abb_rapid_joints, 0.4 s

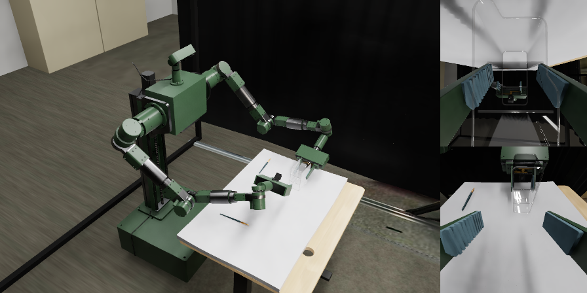R joints 141 -95 -97 -57 60 89 -67, 650 20 97, 5 86 -51, 100 -5 0, 86. L joints -134 -86 95 -56 -72 98 -97, 690 186 58, -11 -89 -43, 99 -12 0, 62. Torso joints 562. Base. Head 0 50. Camera 1131 -1346 1280, -43 71 -56, 86 52 0
T_ROB_R: MoveAbsJ [141.4,-95.3,-97.4,-57.3,60.0,89.1,-67.3], vmax, fine, tool0;
T_ROB_R: g_MoveTo 85.7;
T_ROB_L: MoveAbsJ [-133.6,-86.5,95.4,-56.4,-71.6,98.2,-97.1], vmax, fine, tool0;
T_ROB_L: g_MoveTo 61.6;
Set_torso [562.1];
Set_base [0.0,0.0,0.0];
Set_head [0.0,50.3];

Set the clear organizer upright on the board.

T_ROB_L: MoveAbsJ [-133.7,-86.5,95.9,-58.2,-70.6,98.5,-99.3], vmax, fine, tool0;
T_ROB_L: g_MoveTo 47.6;
Set_base [-0.1,0.1,0.0];
Set_head [0.0,50.2];
